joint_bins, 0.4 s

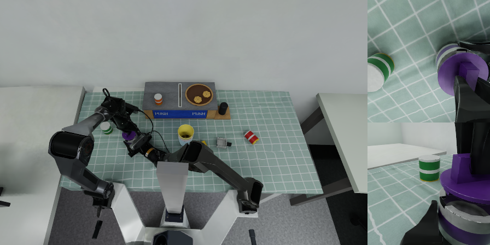R joints 69 146 -79 20 -55 -11, 280 240 24, 61 77 -16, 78 -62 0, 68. L joints -9 93 -59 0 59 13, 283 245 87, 0 0 -100, -41 -91 0, 13. Camera -162 -24 914, 52 0 -85, 3 -100 2

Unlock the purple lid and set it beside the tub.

128 127 128 128 129 128 230 128 128 129 129 127 128 0
